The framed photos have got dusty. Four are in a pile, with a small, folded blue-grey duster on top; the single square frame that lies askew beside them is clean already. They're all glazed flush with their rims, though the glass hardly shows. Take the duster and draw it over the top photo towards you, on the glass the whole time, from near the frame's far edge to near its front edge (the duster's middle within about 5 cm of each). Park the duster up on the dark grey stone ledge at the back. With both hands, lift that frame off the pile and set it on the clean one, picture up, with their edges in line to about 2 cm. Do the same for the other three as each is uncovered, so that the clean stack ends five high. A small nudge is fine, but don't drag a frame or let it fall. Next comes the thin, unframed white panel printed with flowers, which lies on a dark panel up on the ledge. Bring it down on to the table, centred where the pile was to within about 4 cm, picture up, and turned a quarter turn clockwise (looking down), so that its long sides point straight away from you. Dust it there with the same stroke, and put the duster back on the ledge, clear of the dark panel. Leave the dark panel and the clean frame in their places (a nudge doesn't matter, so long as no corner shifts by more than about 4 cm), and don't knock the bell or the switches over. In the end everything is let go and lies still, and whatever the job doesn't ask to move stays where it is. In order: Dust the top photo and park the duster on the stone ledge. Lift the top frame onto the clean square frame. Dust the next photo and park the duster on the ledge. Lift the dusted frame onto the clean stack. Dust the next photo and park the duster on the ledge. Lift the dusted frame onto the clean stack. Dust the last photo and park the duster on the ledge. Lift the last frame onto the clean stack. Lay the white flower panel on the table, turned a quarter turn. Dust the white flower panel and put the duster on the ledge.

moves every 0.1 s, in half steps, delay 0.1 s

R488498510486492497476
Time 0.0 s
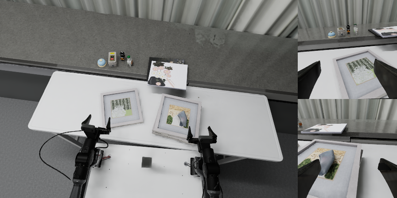C563 R573714311502520598600501498100 L436711326513516598599507485100

R478498521471484495476
R469492534460480492487
R465486541460478492500
R463490547459478491500
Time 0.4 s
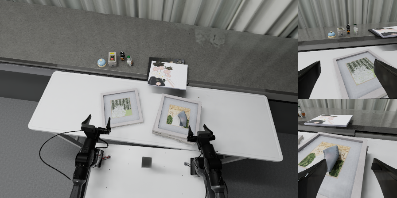C563 R569714314494535593600499507076 L436711326513516598599507485100

R462494548459476491500
R460498549459476491500
R462500545461478494500
R469500536469482496500
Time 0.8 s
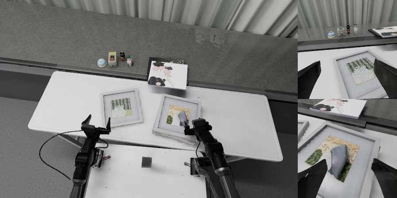C563 R564713320487554583598496518076 L436711326513516598599507485100

R473500529475484497500
R476502522477486498500
R478502518480488498500
R481500514484490501500
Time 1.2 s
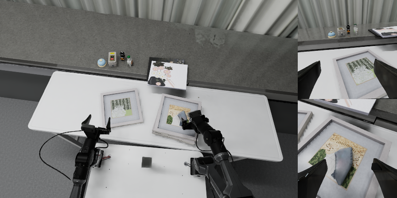C563 R559713327481567572596496529076 L436711326513516598599507485100

R481500512484492501500
R482498509487492501500
R484498508487492501500
R485500507486492500500
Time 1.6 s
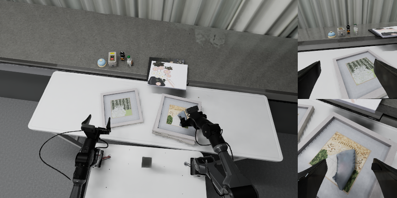C563 R558714329479572566595498532076 L436711326513516598599507485100

R486498504488492500500
R490498499492496503500
R492496495494496502500
R493496493495498503500
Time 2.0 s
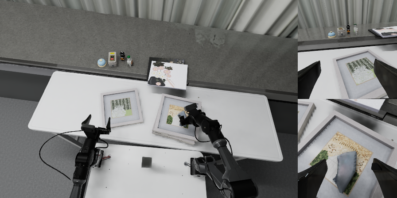C563 R556715331478575562594499535076 L436711326513516598599507485100

R493496493
R493496493
R494496494
R498498497
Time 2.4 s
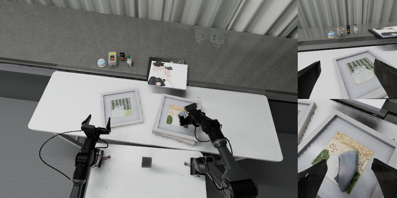C563 R556715331477576561594500535076 L436711326513516598599507485100

hold
hold
hold
hold
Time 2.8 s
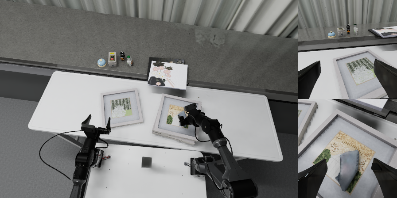C563 R555715330476577560593501536076 L436711326513516598599507485100

R496526512
R492554521
R490572530
R493566523
R496552517
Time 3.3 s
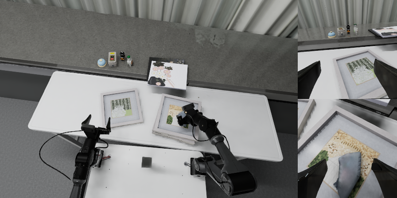C563 R554722334476577560593501536076 L436711326513516598599507485100

R501536509
R502528503
R503518501501500497480
R503512498499500498480
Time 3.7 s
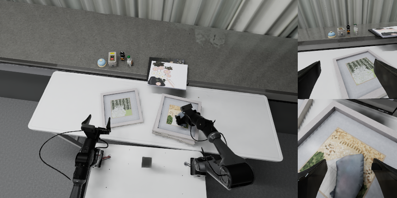C563 R554726336476576560593501536072 L436711326513516598599507485100

R502510496499500498490
R501510494
R501510494
R504510495
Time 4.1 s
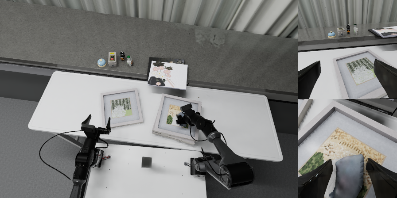C563 R553727336476576561593501536057 L436711326513516598599507485100

R502508496499500498460
R501504497499500498460
R502502499499500498460
R502502499499500498460
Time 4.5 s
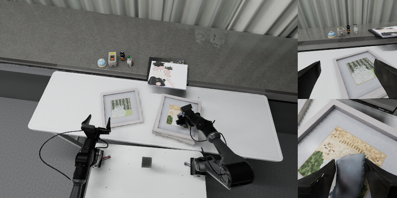C563 R554727336476576560593501536046 L436711326513516598599507485100

R502502499499500498460
R501476509500502500490
R499450522
R499442548501508502490
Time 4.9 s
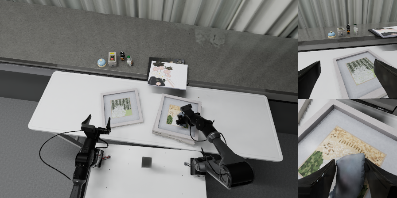C563 R554727336477576560594501535046 L436711326513516598599507485100

R500444571504512502490
R501456580504516502490
R500470557504512502490
R499484550504510502490
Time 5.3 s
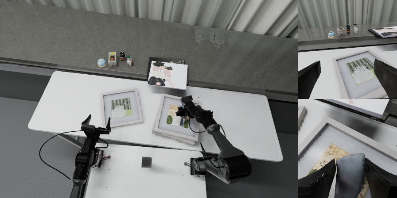C563 R554720346481577561596500530046 L436711326513516598599507485100

R498494549504508502490
R498494553506508501490
R499488550508508502490
R498482546510508501490
